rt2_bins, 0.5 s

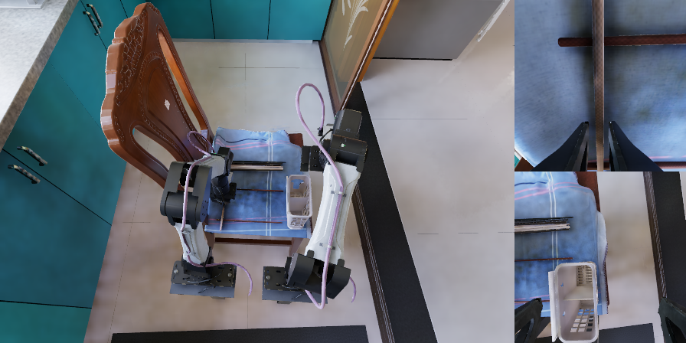R 282 -201 311, 46 -1 -89, -3 -100 0, 90. L 267 117 19, -11 0 -99, -1 -100 0, 15. Camera -140 -36 970, 50 3 -87, 6 -100 0

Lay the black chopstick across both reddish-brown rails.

0 128 128 128 128 128 128 0 130 128 136 128 128 128 214
